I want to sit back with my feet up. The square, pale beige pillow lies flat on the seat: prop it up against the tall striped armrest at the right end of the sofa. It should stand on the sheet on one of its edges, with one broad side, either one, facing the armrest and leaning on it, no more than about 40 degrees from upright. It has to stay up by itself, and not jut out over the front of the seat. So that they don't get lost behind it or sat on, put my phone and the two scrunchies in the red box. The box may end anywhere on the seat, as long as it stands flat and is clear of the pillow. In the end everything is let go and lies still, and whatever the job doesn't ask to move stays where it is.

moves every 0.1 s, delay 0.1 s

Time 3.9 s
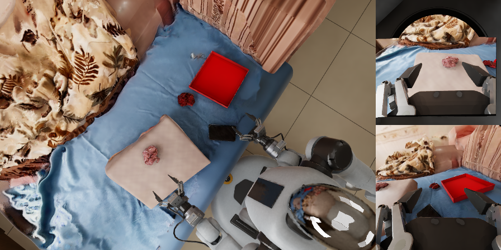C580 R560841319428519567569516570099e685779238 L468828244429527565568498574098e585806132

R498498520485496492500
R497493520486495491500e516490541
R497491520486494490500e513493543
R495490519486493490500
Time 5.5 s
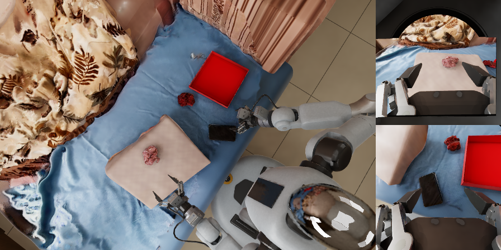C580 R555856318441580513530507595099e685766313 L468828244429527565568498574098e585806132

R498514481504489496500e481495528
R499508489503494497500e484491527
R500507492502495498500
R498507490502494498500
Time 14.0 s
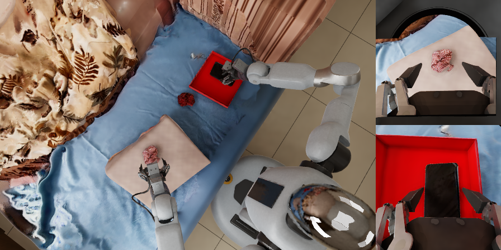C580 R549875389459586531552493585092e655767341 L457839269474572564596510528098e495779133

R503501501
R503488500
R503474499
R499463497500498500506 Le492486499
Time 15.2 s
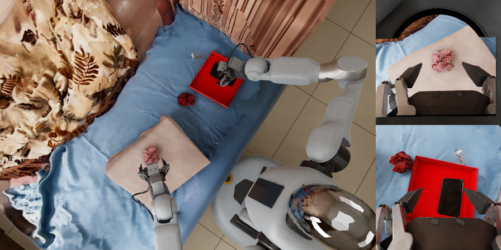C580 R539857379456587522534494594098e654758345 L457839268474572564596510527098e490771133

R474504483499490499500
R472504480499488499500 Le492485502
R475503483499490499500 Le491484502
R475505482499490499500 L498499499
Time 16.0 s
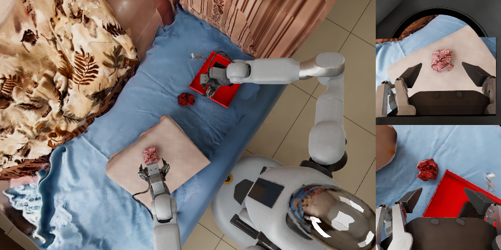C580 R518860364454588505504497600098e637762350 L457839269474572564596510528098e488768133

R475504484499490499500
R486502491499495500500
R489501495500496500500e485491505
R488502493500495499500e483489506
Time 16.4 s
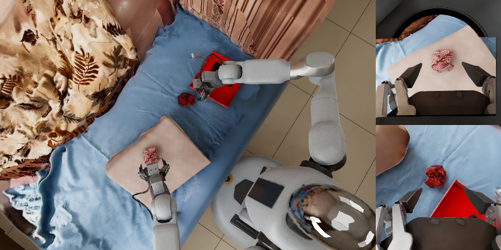C580 R510861358454589498493498600098e629763352 L457839269474572564596510528098e487765134

R487501492500495499500 Le494488502
R489501493500496500500 Le494488502
R492501495500497500500
R492501495500497500500e488491504
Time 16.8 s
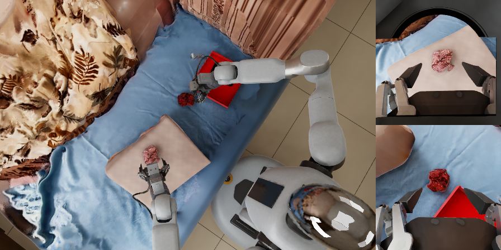C580 R506862356455589495487498599098e624761353 L457839269474572564596510528098e486763134

R493501496500497500500e487488504
R494501497501497499500
R494501496500497499500 Le495489502
R495500496 Le495489503
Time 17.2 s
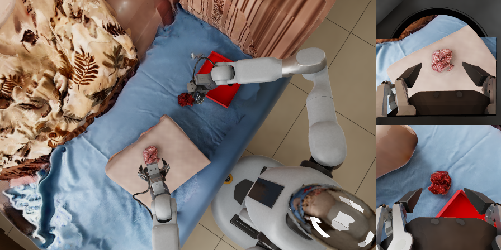C580 R504862354455589493483499599098e620758354 L457839269474572564596510528098e486762134

R497500500
Re496493502
Re497493502
hold
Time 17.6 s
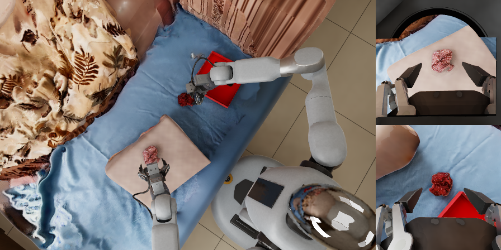C580 R503862353456589493482499598098e618757354 L457839269474572564596510528098e485760135

hold
hold
hold
hold
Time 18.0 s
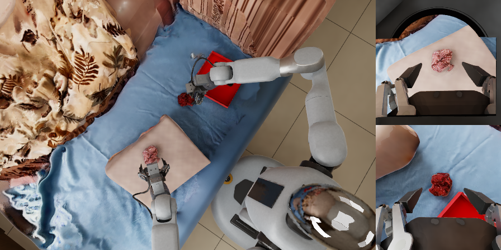C580 R503862353456589493482499598098e618757354 L457839268474572564596510528098e485760135

hold
hold
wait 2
R499509499501500496500 L499509504498501500500
R498518498502500492500 L498519508497503500500
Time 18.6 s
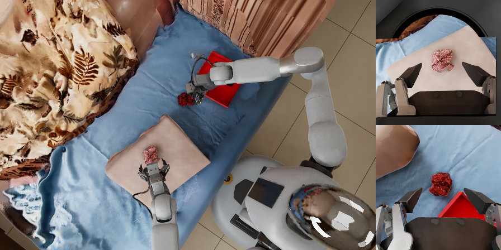C580 R503863353457590493482499598098e616757354 L457839269474572564596510527098e484760135

R496526496502499489500 L497527511496504499500
R496530499503499488500e453494497 L494529510496504499500
R496529500502499491500e458492496 L494526511497503500500
R497527504502499494500 L494522511
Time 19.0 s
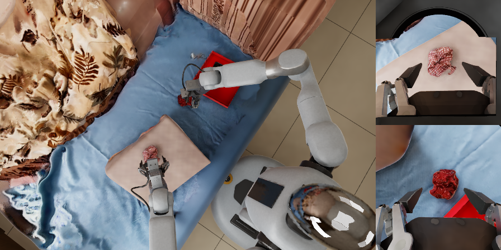C580 R501873351469595495480499598098e603758353 L456849273478575562597511522098e481763142

R499527505501501497500 L495520511e492503519
R497527501 L495521511e492502520
R500517500500500499460e488501497 L495512507499500500460
R501507501500500499460e493495499 L497505502499500500460
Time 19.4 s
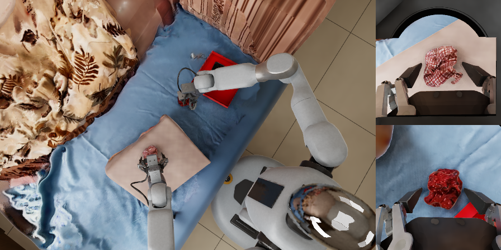C580 R499882351473596495480499598093e595760351 L455856277479576562597511521094e479765148

R501500504501500500460 L499501500499500500460
R501501501500500500460 L498503498499499501460
R503502500500500500460 L498503498499499501460
R503502499500500500460 L499503498499500500460
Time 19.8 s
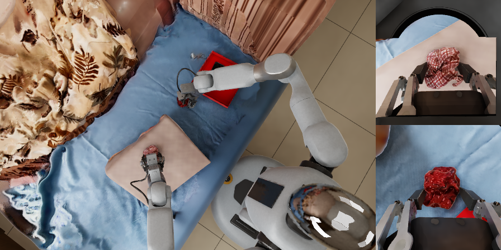C580 R499883352473596496480498598076e593759351 L454856278478576562597511521071e478765149

R503502499 L500503498
R502492499 L500491498
R502482500 L500479499
R503469502 L503464502
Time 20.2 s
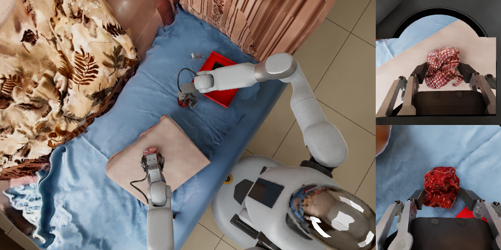C580 R500882352473596496480499598074e594757351 L454855277478577560597511521071e478764149

R503461503500500501460e509468509 L508453507
R507457504500500501460e512463509 L511456507
R511457507501499501460 L511463506
R509471505 L508479504e496482500
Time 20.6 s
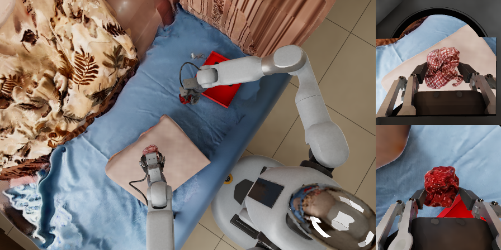C580 R503867353473596496481499598072e599747354 L456841277478577560597511521071e478759146

R503483501 L504489504e495482502
R501490498e495482500 L502496502
R501491501e494478500 L502496503
R500491503 L502496504
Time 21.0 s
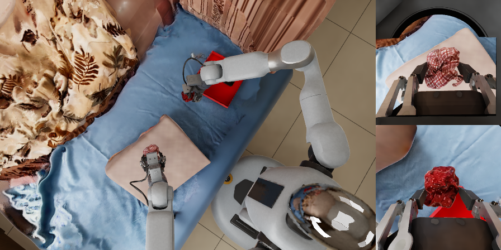C580 R506861354473596495481499598072e602741356 L457838277478577560597511521071e477755147

R501491501 L502496504e497488503
R500492500 L502497503e496485504
R499495501e494487499 L500498501
R498497500e492488499
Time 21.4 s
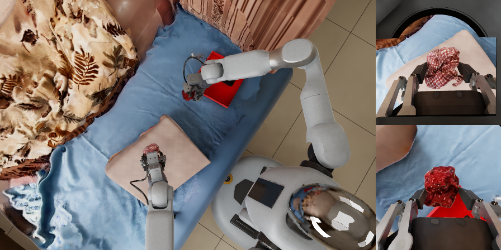C580 R506859355473596496481499598072e602737356 L457837278478576561597511521071e476752147

R498498502
R498498501501499500460
R497498500500499500460
R498498499500500500460
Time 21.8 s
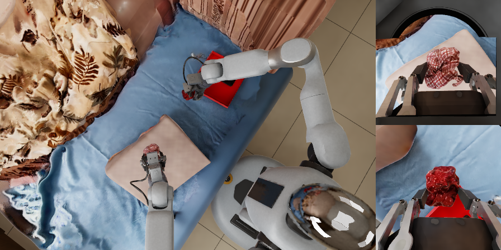C580 R506859355473596496480499598067e601735355 L457837278478576561597511521071e476752147

R499498502
R500499500
hold
hold
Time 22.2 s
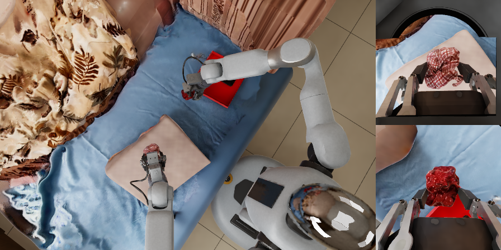C580 R506858355473596496480498598067e601734355 L458837278478576561597511521071e476751148

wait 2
R508501501499495500490
R516502503499490501490
R526503508499485501490
R531503508498482501490e512485501
R533503509499481501490e511486500
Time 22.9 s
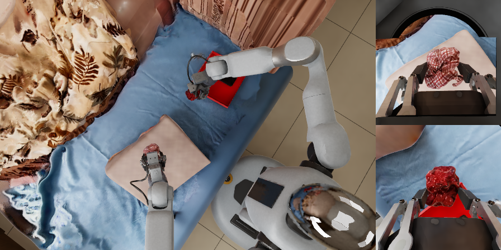C580 R513859355473596489463500593067e604732356 L458837278478576561597511521071e476751148

R534503512500481501490
R534503510499482501490
R533503510498482501490
R533502510498481501490
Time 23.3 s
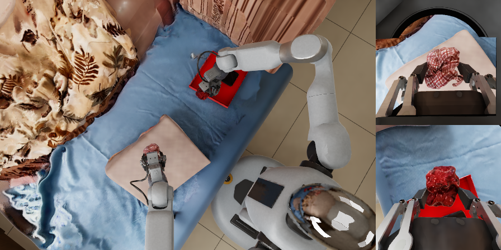C580 R526860358476595479438501579067e609728356 L458837278478576561597511521071e476751148

R533503512499481501490
R532505511499482501490
R532508510499482501490e511509501
R524520508499489500490e504516501
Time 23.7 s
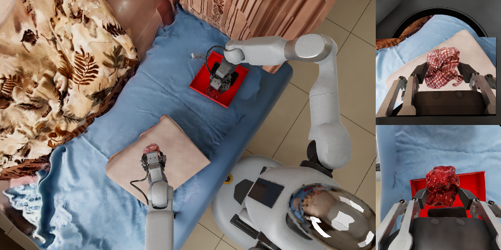C580 R539861361481594471418502558067e613729356 L458837278478576561597511521071e476751148

R514531506500497500490
R507527502
R504524501
R501525502
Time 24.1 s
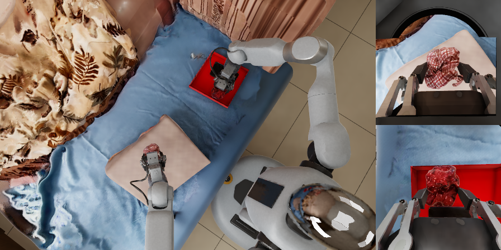C580 R545871362483594470415502553066e612735357 L458837278478576561597511521071e476751148

R501517501500500500529
R500506501500500500529
R500501501500500500525
R499501500500500500508
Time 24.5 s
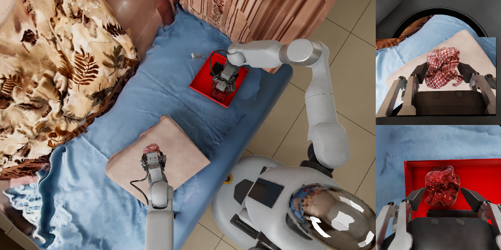C580 R545876363483594470415502552089e610738357 L458837278478576561597511521071e476751148

hold
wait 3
R494501490499500501500
R488503481497500503500
R487504471497499503500e502508500
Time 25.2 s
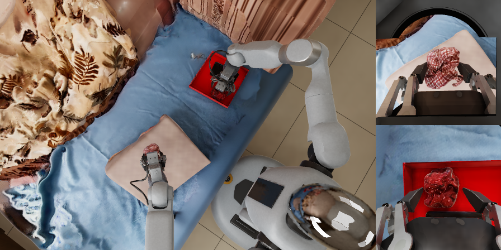C580 R543876361482593469415501553094e610738357 L458837278478576561597511521071e476751148

R489505468e504507500
R491503465
R493502464498500501500
R496502464
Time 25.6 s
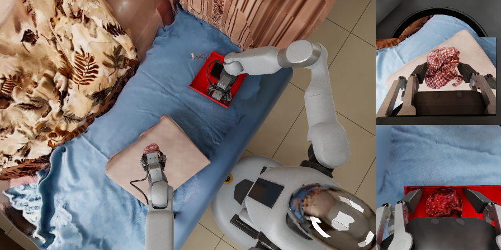C580 R539878349480592467415500552094e610740356 L458837278478576561597511521071e476751148

R495502463
R496502462
R495502461
R496501458
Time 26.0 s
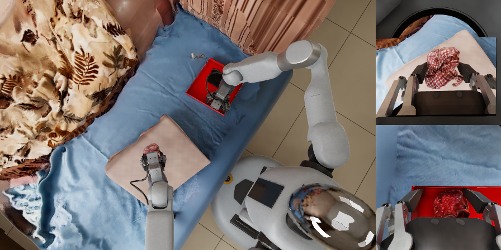C580 R537879337479592467415500553094e610740356 L458837278478576561597511521071e476751148

R497501456e501508500
R499501469e503508500
R499500470
R498501469
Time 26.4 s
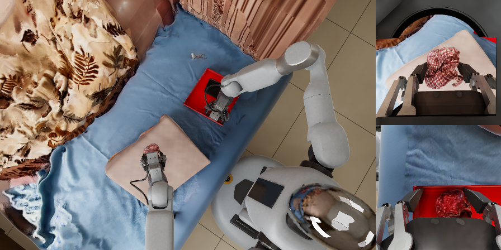C580 R535880324480592467415500553094e609742356 L458837278478576561597511521071e476751148

R500500472
R500500468
R498501467
R499500470
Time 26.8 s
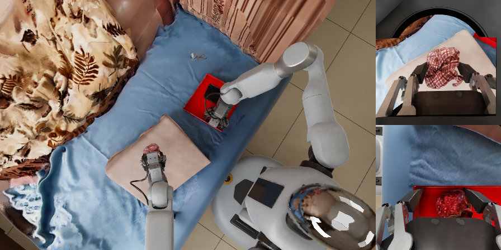C580 R534880315479592467415500553094e607743356 L458837278478576561597511521071e476751148

R500500469
R498501468
R499500471e497510499
R501499471e499511498
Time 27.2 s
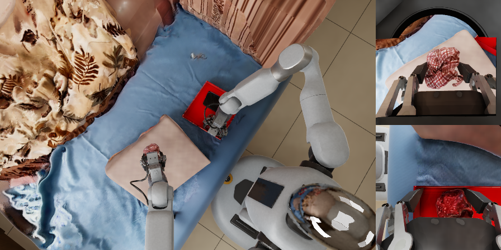C580 R533880304479592467415500553094e604745356 L458837278478576561597511521071e476751148

R499500473
R501488479
R505477490
R504465502501499502500
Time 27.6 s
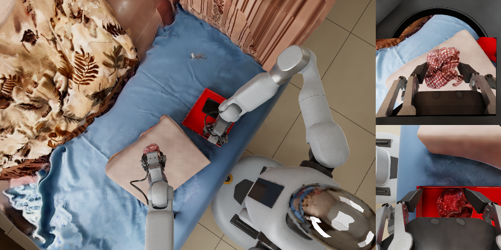C580 R533878295480592466415501552094e605747355 L458837278478576561597511521071e476751148

R505458502503499503500
R509454495505498507500
R511453489507498512500e548487501
R513461485506498511500e543492499
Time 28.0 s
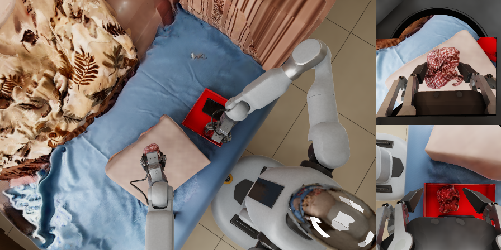C580 R535862297473592472414491551094e615739357 L457837278478576561597511521071e476751148

R510467484504498509500
R504481491502498505500
R503494495
hold
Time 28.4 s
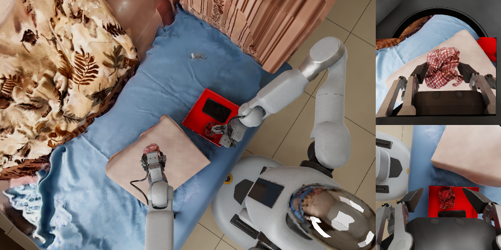C580 R538852293465590476415480548094e627737356 L457837278478576561597511521071e476751148

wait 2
R501500489501498504505 L510502509500502499490
R501500477502496509505 L521504518500505498490
R505502469501496508500 L528506524499507497490
R506502471500496507500 L526507523499507497490
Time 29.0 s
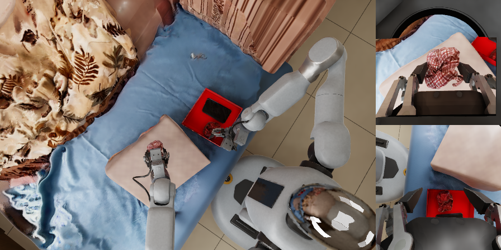C580 R537852288458588477415471545097e627738356 L463837283482577562598509516071e474752152

R504502474500496507500 L526506523499506498490e491496527
R505502475500497506500 L525507522499506498490e491493528
R504502474500496506500 L526505525499507498490
R504502475501496507500 L524506524499506498490
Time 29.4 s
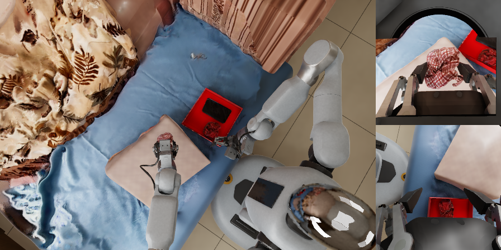C580 R537852279450583475417462541098e625742356 L474840293491578562600506507071e471751162

R504502484500498504500 L515504514499504499490
R504502483500498503500 L515505513499504498490
R500501482501497506500e485509500 L520505518499505498490e496492526
R502503476501496507500 L528506524499507497490e496491534
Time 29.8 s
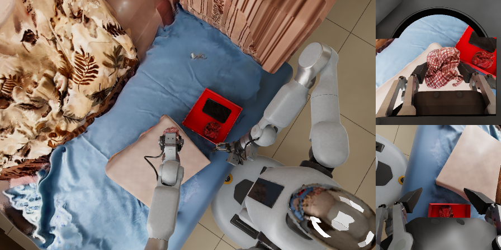C580 R537853272444579475419454537098e622746356 L482842301498578562600503500071e470752171

R503503485500498504500 L514503514500504499490
R502503487500498504500 L512505514500503499490
R497503486501497506500 L519507519499505498490e500497527
R498506482501496506500 L528508524499507497490e500497534
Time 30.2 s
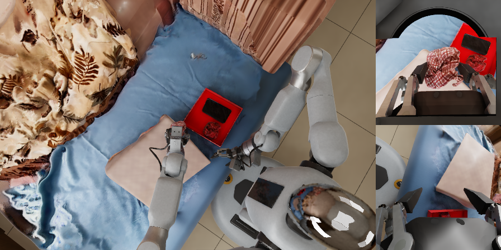C580 R536853265438574473422447534098e617751356 L491843308504579562600500493071e469750181

R499504490501498504500 L513504514500503499490
R499504494501499503500 L512509512500501500490
R497504494501498504500 L519515516499502499490e503504526
R496505492501498504500e486507498 L529517520499504498490e505505532
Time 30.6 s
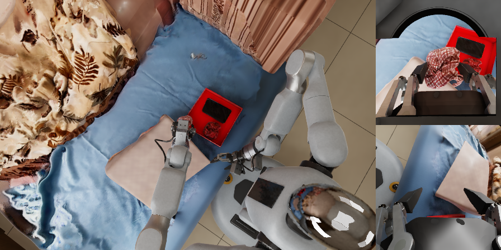C580 R535854261434570472425441530098e613755355 L499846316509579561599498487071e469751190

R498504495e488504499 L513510511
R498503495501499502500 L511514510
R496504496501498503500 L517521512
R495505494501498504500 L527526514500501499490
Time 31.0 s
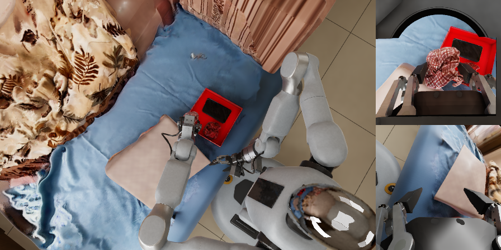C580 R533855258431567471427438528098e609757354 L506852322511579560599498485071e471753199

R497504497 L514516508
R497504496500499503500 L509518507
R493503496501498504500 L512524510e509516517
R493505495501498504500 L518527509
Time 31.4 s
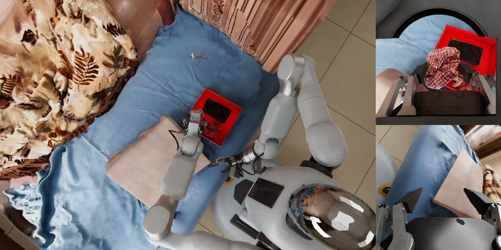C580 R531856257429563470430434526098e607760353 L513859326512579561599497484071e474759206

R493504496501498504500 L508530504
R493504497501499503500 L499534502
R495503499 L498527498
R494503499500499503500 L499522499e507521497
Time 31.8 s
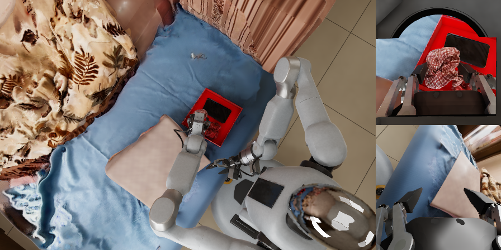C580 R529857255427560469432430524098e604763352 L517871328512579560599497484071e478767211

R492503498500498504500 L498520501e508523496
R492505498501498504500 L500517498499500499514
R492505497501498504500 L498506499499500500513
R492505497501499504500 L499499501500500500511
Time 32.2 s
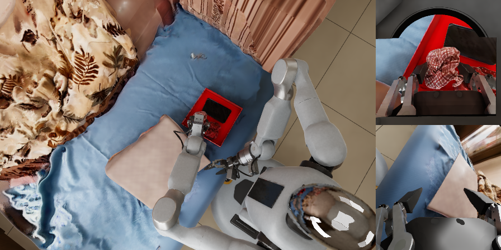C580 R526858254424556467436427522098e602764351 L517878328512579560599497484076e480773210

R492505498501499504500
R492505498501498504500 L499485498e497500491
R491505498501498504500 L498470497e492493487
R494503499 L499477499
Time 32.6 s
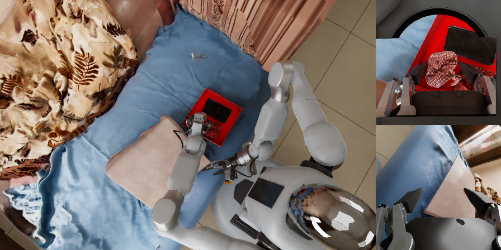C580 R523860253422552466440423520098e600767350 L516874327512579560599497484083e479772209

R496502498 L499477498
R495501498500499502500 L495472493500499500500
R494502498500499503500 L489462494
R496503500 L495474495
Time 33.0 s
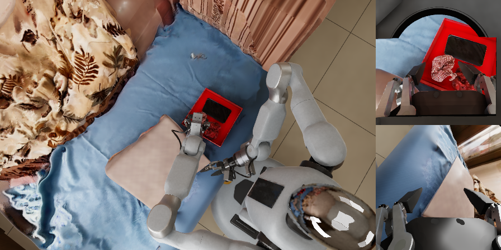C580 R521860252421550465442421519098e598768349 L514863326512579560599497485083e476767205

R496504501500499502500 L492478493501500501500
R493503504 L486476488501499501500
R491505507501500502500 L480469487502498500500e489473481
R493503505 L488477492e492475490
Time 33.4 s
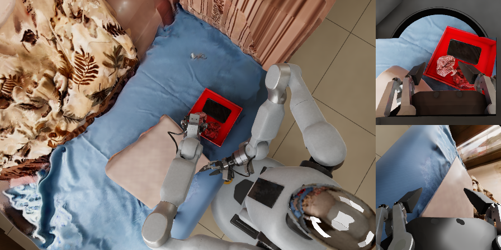C580 R519862253420548464443420518098e597769348 L509853323510578562599498486083e473761199

R493502506 L488478491501499501500
R494503507 L486476488
R492503511 L480471487501498501500
R494503509 L487478492
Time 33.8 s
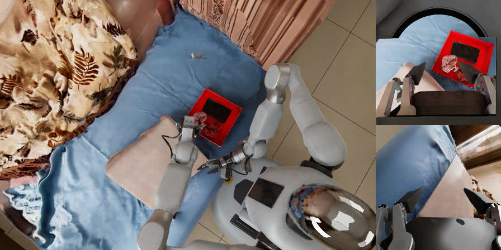C580 R516863255420548464444419518098e597769348 L503843319508577563599499488083e470752193

R494503510 L489480488501499500500e496478485
R494503511 L485477484501499500500e496474480
R493503513 L478472482502498501500
R495502510 L487482487
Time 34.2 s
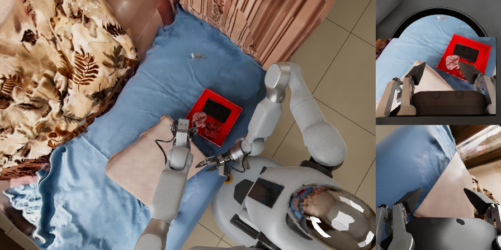C580 R514864258420547464444419518098e597768349 L496834314506576565600500491083e469744185

R493502513 L490485484501498500500
R491501517 L486483479502498500500e501483474
R488502521 L480480474502497500500e502480468
R491501515 L487486482
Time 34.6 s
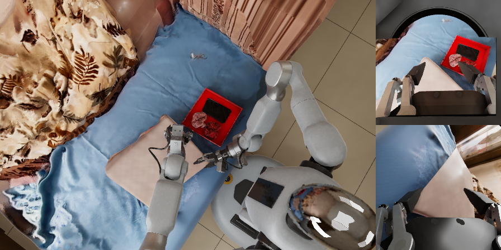C580 R512864263420548464444419518098e597766350 L490826307504574567600500494083e469739175

R491501517 L489490480501498500500
R489500520 L487491473501497500500
R486501525 L482490468502496500500
R490500518e508497503 L490492479
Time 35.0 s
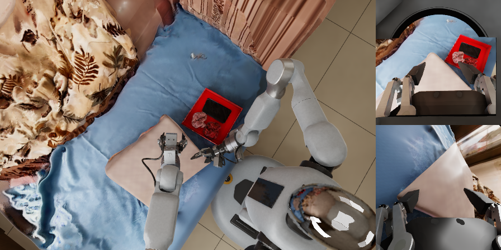C580 R508865269420548464444419518098e598763351 L483822297501573568600500498083e470735164

R490500518e509498502 L491496477501498500500
R489500520 L489496471501497500500e510495469
R487501524 L485497465501496500500e514496463
R490500519 L491497477
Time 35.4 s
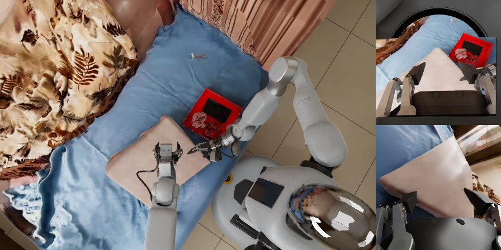C580 R504865275420548464444419518098e600761352 L478820287498572569600501502083e474734151

R490500518 L491498477501498500500
R489500520 L488498471502497500500
R486500525 L485499465502496500500
R490500519 L492499476
